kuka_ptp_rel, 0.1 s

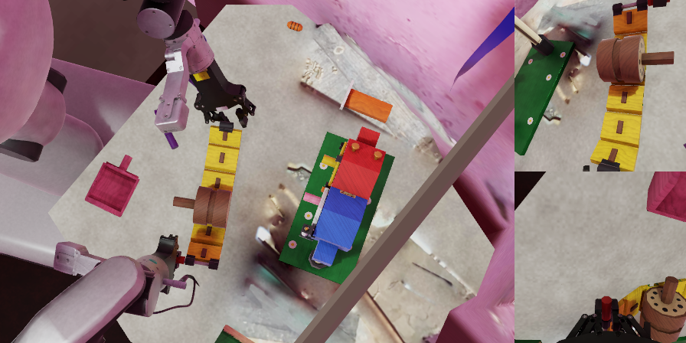R joints 63 64 -86 -119 -38 -35 55, 304 -160 54, 7 26 -96, -12 96 25, 11. L joints 19 17 18 -126 54 33 -56, 325 96 30, 52 -37 -77, -85 -32 -42, 26. Camera 459 -202 1343, -5 17 -98, 96 29 0

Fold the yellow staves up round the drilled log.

R: PTP_REL {A1 -0.01, A2 0.77, A3 0.35, A4 0.14, A5 0.06, A6 -1.04, A7 -2.30}
R: GRIP(0.0)
L: GRIP(26.4)
